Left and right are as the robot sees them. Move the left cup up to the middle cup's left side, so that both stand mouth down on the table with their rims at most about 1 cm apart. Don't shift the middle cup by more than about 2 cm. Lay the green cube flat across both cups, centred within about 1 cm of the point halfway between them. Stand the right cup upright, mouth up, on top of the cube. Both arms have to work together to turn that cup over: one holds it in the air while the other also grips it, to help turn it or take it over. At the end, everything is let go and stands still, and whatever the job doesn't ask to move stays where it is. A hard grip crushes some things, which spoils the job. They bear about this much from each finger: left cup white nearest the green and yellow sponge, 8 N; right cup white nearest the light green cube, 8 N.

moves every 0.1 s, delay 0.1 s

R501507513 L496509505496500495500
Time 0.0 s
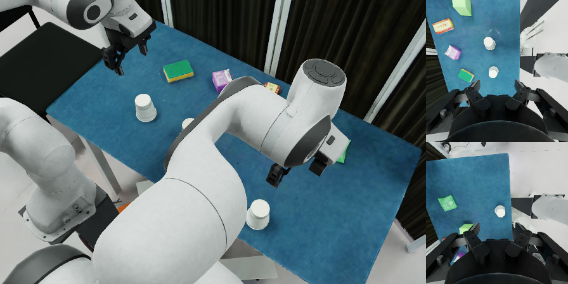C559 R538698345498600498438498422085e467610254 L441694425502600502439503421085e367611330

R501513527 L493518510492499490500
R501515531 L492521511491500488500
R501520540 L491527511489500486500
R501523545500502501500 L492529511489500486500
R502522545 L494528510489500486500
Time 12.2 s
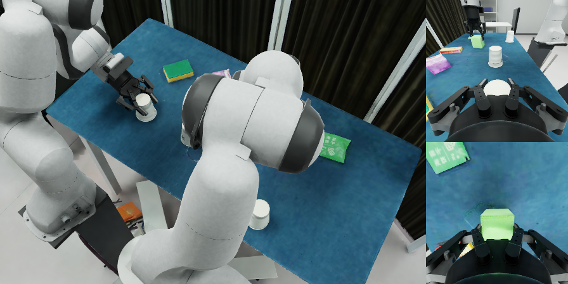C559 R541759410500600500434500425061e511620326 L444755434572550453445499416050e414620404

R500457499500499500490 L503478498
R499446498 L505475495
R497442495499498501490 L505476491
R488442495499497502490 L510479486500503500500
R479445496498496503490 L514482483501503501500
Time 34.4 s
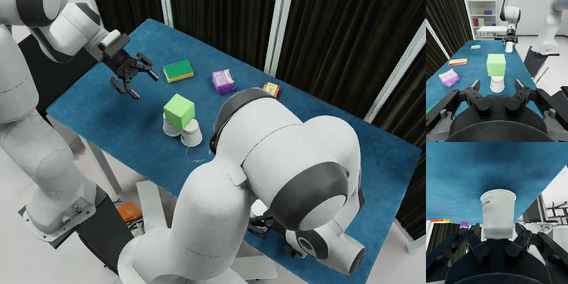C559 R524756349437550560431500427085e518614309 L446733435572550452445500417085e400609388

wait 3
R498499499
R498499499500500500466
R499499500500500500466
R500498500500500500470
R500498500500500500480
R500498500500500500489
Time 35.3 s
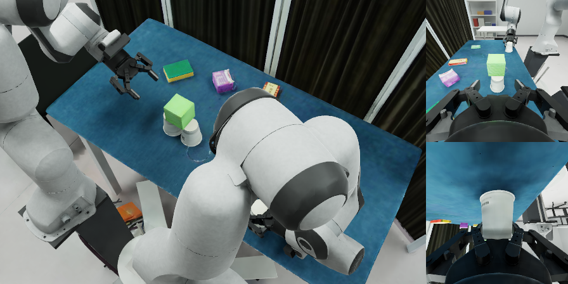C559 R524756348437550560431500427057e518614309 L446733435572550452445500417085e400609388

hold
hold
hold
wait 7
R501485500 L502490503493496500500
R501471501500500501500 L504480505486493501500
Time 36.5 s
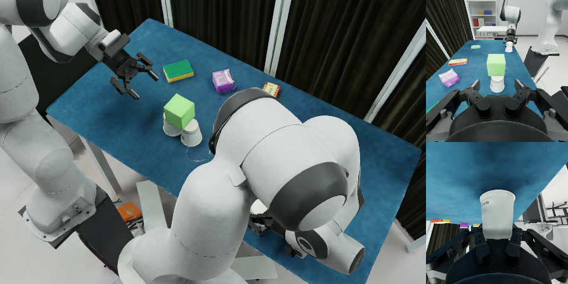C559 R524756349437550560431500428051e517613308 L446733435572550452445500417085e400609388

R502456503498504508500 L506471508479489501500
R502446504496507514500 L506463511475487500500
R501440506495510519500 L506460513474486500500
R499438507495510522500 L506459514473486500500
R497440511495511523500 L508460513473487500500
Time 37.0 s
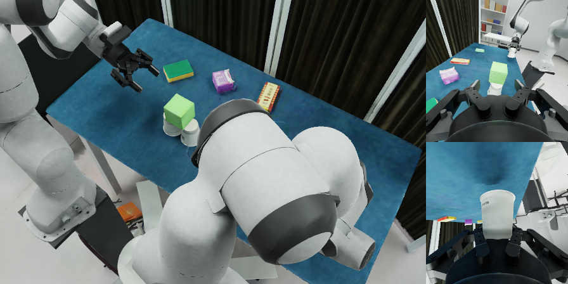C559 R526742351436546562426487434051e511608297 L448725436577541451456479413085e399609389

R497442515495510524500 L511461512473487500500
R496447521495510524500 L514464511473487500500
R496452525495510524500 L516466510473487500500
R497466520497507518500 L512472508479491500500
R497472527497508517500 L515475507480491500500
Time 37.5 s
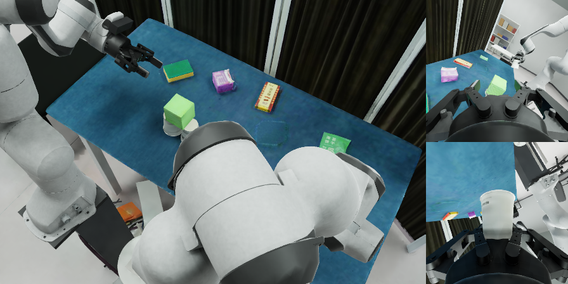C559 R525723358434533568425461447051e504604286 L453715439584528454470453417085e399609389

R496475535496508519500 L519475507479490500500
R496481531497506516500 L517478505482492499500
R495483535497506517500 L520479502481492499500
R497485540497508518500 L523480500479491499500
R500488534497506515500 L520483499482493499500
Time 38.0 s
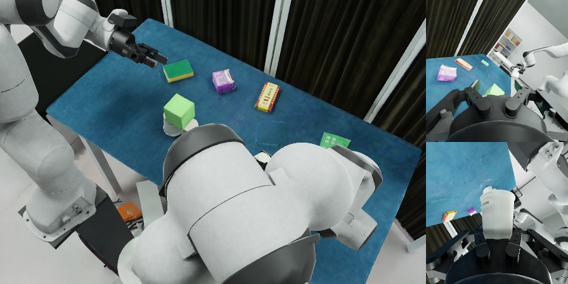C559 R523716368436524573429443457051e502604285 L460711442589520459480436425085e399609389

R499490538497506517500 L522484498480492499500
R500492542496507519500 L525485498479491499500
R501495536497506516500 L520487499482492499500
R500497539496506516500 L522488498481492499500
R501496543496507518500 L524489499479490500500
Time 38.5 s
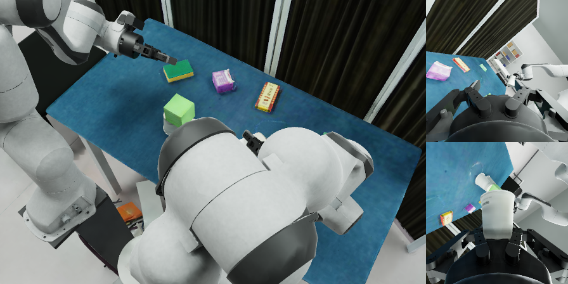C559 R521711382441516579439427469051e502604289 L469708442593511465487421440085e401609388

R502497537497506515500 L520490500483492500500
R501497541497506516500 L522491500482491501500
R502497545496507518500 L524490501480490501500
R503498538497506515500 L520490501483491501500
R501499542496506515500 L522489499482491501500
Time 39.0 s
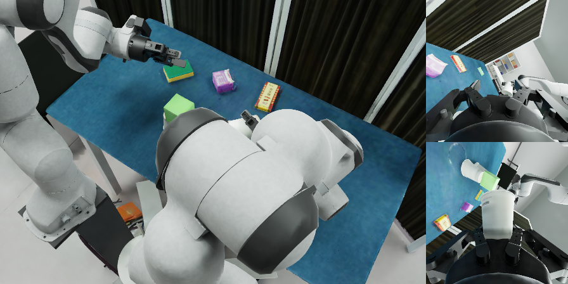C559 R519708395446508584454414479051e502605294 L477707442596505473493410458085e402609388

R502498546495507517500 L524487499480490501500
R503500539496506514500 L519486499483491500500
R502500543495507514500 L521486497482491500500
R502500546494508516500 L522485497480490500500
R503501540495507513500 L518486498483491500500
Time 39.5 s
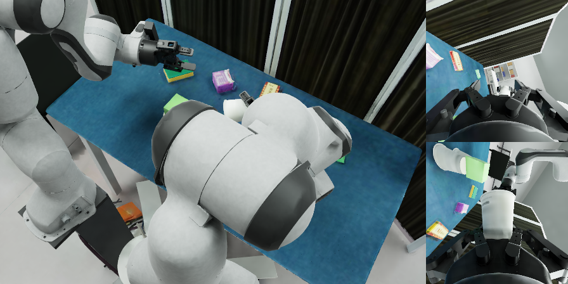C559 R518705407452503588469406487051e502606299 L484707442598502482498403475085e403608386

R502501541496507513500 L519486495483492500500
R503502540496507513500 L518486495483492500500
R504502540496507513500 L517486495484492500500
R503503532497505509500 L512486495488494500500
R504504529497504508500 L510486493491495500500
